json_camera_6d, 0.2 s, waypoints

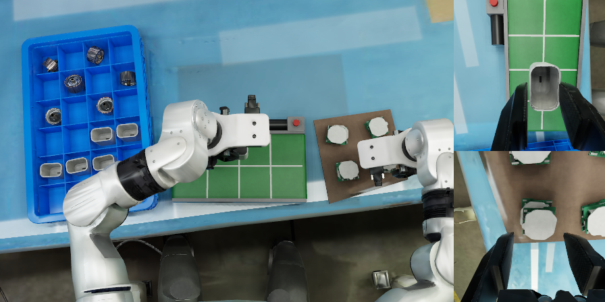R 319 17 813, 4 20 98, -10 -97 21, 49. L 16 -5 732, 39 19 90, 2 98 -21, 27. Camera 859, -3 -19 -98
{"right": {"position": [0.319, 0.017, 0.813], "rotation": [-0.995, 0.102, 0.018, -0.096, -0.974, 0.206], "gripper": 0.049}, "left": {"position": [0.016, -0.005, 0.732], "rotation": [0.922, -0.095, -0.375, 0.016, 0.978, -0.209], "gripper": 0.027}}

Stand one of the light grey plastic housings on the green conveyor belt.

{"right": {"position": [0.319, 0.017, 0.813], "rotation": [-0.995, 0.100, 0.019, -0.094, -0.974, 0.207], "gripper": 0.049}, "left": {"position": [0.085, -0.016, 0.742], "rotation": [0.932, -0.094, -0.351, 0.020, 0.978, -0.206], "gripper": 0.016}}
